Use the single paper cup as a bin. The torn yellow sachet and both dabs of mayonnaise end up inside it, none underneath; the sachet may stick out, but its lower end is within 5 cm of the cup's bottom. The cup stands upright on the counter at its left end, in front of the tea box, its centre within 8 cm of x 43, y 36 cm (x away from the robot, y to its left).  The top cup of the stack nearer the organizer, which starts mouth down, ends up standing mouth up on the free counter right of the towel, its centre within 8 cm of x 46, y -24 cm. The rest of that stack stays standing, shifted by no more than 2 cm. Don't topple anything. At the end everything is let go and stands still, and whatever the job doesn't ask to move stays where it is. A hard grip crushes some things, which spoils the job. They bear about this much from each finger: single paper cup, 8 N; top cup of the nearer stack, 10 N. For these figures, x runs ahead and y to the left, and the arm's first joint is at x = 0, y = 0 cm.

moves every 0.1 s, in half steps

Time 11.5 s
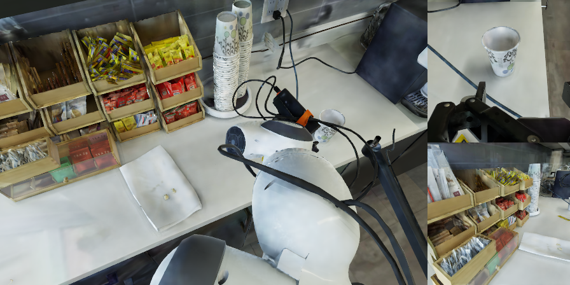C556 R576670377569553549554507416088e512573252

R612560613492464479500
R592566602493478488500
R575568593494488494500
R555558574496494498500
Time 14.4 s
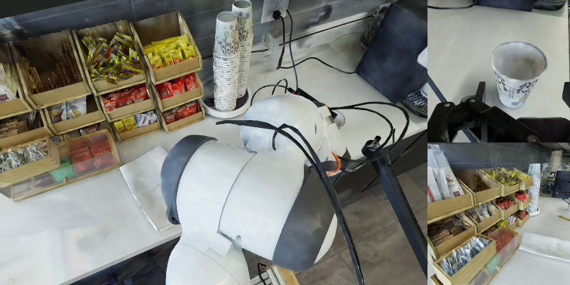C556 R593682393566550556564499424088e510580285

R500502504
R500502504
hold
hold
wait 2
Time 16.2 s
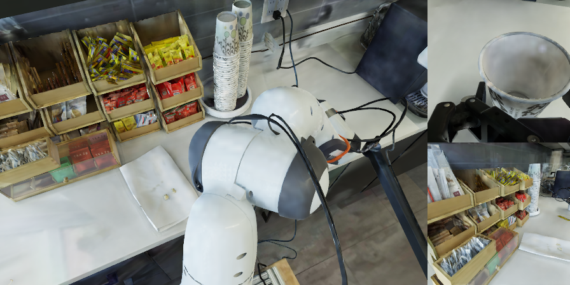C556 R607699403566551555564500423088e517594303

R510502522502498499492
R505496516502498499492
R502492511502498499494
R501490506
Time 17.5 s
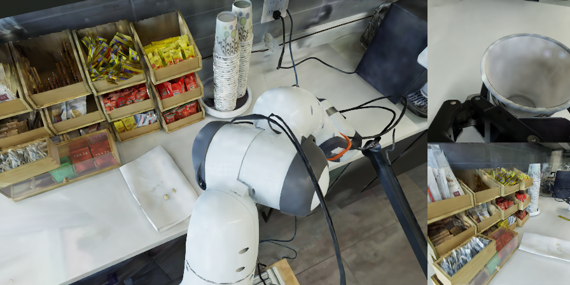C556 R608699405566551556565500424081e518595304

R497454502
R494426497
R488400491
R477376484
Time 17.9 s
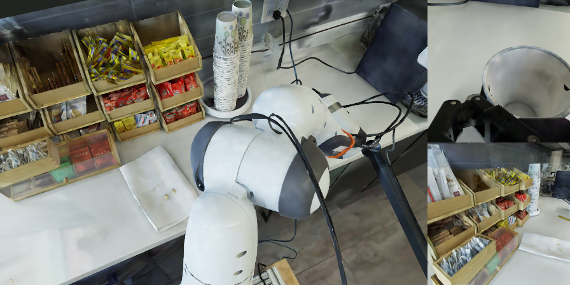C556 R608694405565551556565501424081e517594303

R465362479
R445368465
R430382451
R415408438
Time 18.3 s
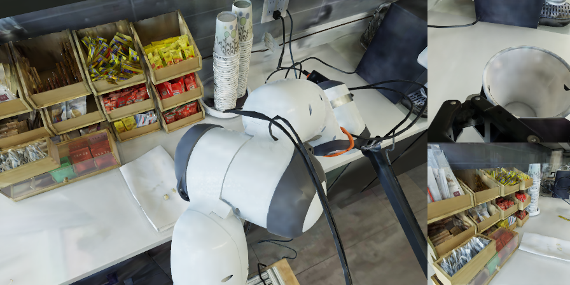C556 R603674405565549557566501425081e511586294

R407428429
R424452429
R440468433
R464486442497506499500
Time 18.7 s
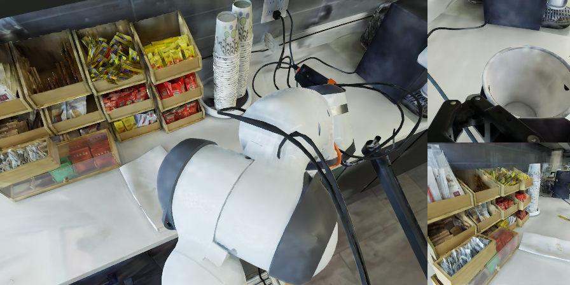C556 R592666400564549559567501426081e509579281

R480494454497506499500
R489500462497506499500
R494502471496506498500
R497500474496506498500
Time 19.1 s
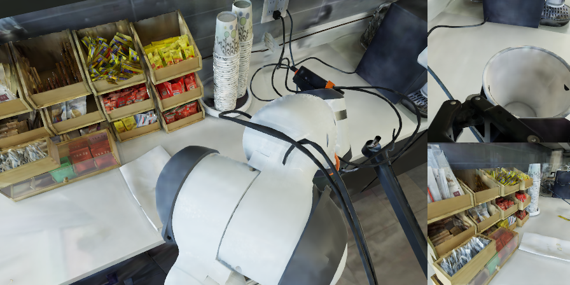C556 R591665398564550558567502426081e510577277

R498500476496506498500
R498498476496506498500
R498498476498506497500
R498498476499506498500
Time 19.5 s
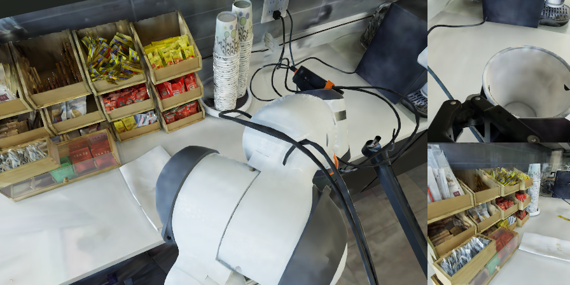C556 R591665398564550558567501425081e509577277

R498500476
R498498476
R499498478
R499498478
R499498478
R499498478
R499498478
R497498479
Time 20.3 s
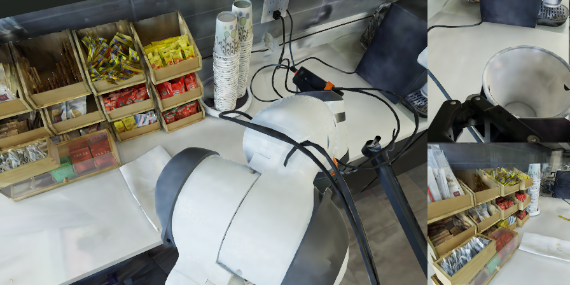C556 R591665397565550557565501424081e510577276

R495498484
R497498490
R499498494
hold
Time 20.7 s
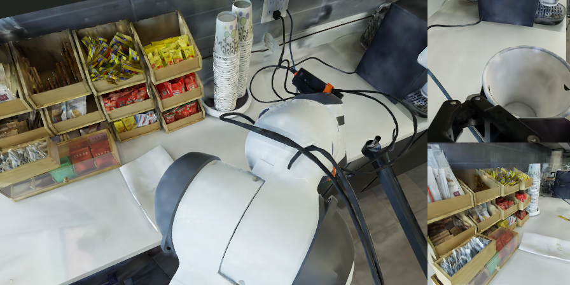C556 R590665395566550557565501424081e510576274

hold
hold
hold
R488500495499498498500
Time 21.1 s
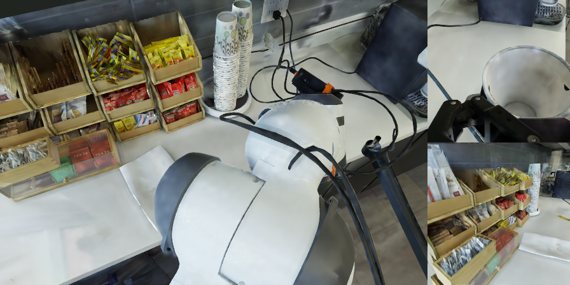C556 R590665395566550556565501424081e510576273

R474500492
R439500478500494500500
R408498466500490500500
R373498449500488500500
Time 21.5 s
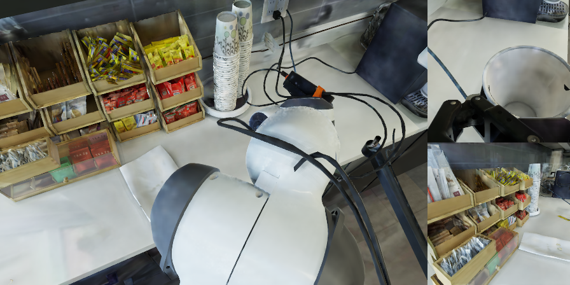C556 R582666393565550557567499425081e511575268

R351496439500484500500
R339504434501484502500
R336510434503482501500
R339524439503484501500
